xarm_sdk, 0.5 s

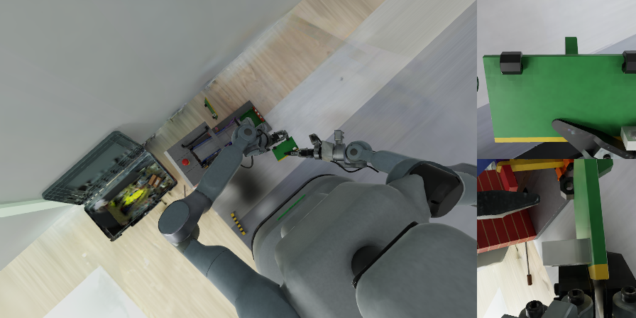R 215 -153 159, 59 62 -52, -32 -41 -85, 4. L 270 -157 175, -33 -42 -84, -14 -86 48, 101. Camera 294 68 1283, 4 -4 -100, -68 -74 0
right.set_servo_cartesian([214.8, -153.4, 159.4, -121.3, -2.5, -42.4])
right.set_gripper_position(33)
left.set_servo_cartesian([270.3, -157.5, 175.4, 150.1, 13.2, -16.4])
left.set_gripper_position(846)

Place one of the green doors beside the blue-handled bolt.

right.set_servo_cartesian([218.6, -145.5, 166.9, -122.3, 0.2, -42.3])
right.set_gripper_position(0)
left.set_servo_cartesian([291.9, -113.7, 222.0, 149.3, 9.3, -17.8])
left.set_gripper_position(850)
